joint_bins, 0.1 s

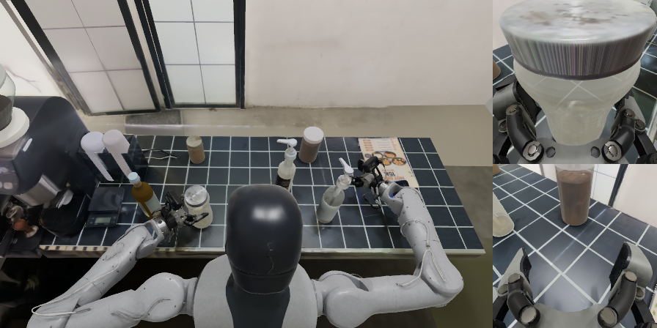R joints -129 6 124 -81 -7 -44 -3, 524 -419 134, 74 63 -24, 64 -77 0, 104. L joints -19 18 36 -134 26 -20 13, 350 203 141, 64 -76 -9, -77 -64 1, 98. Camera -135 33 1117, 57 -1 -82, 0 -100 1

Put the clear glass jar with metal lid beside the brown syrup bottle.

128 128 128 128 128 128 128 222 128 129 127 128 128 128 128 183
